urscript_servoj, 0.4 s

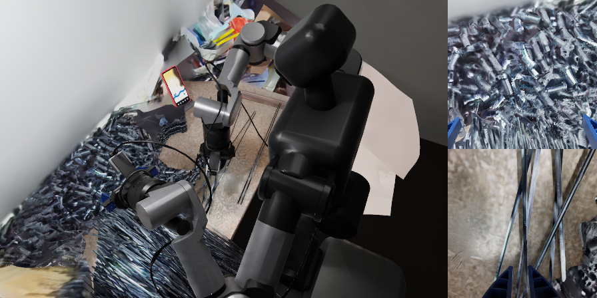R joints -101 -30 91 -101 89 -69 74, 288 23 50, -2 3 -100, 94 33 -1, 13. L joints -2 60 26 -133 -118 -71 -102, 440 322 250, 80 -21 -57, -26 -97 -1, 102. Camera -35 625 1031, 27 -55 -79, -89 -45 0
servoj([-1.7664, -0.5191, 1.5896, -1.7565, 1.5520, -1.2014, 1.2904]) # right
rq_move(224) # right
servoj([-0.0410, 1.0456, 0.4597, -2.3142, -2.0567, -1.2390, -1.7795]) # left
rq_move(0) # left

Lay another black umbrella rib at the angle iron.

servoj([-1.7840, -0.5006, 1.5992, -1.7288, 1.5360, -1.1951, 1.2790]) # right
rq_move(226) # right
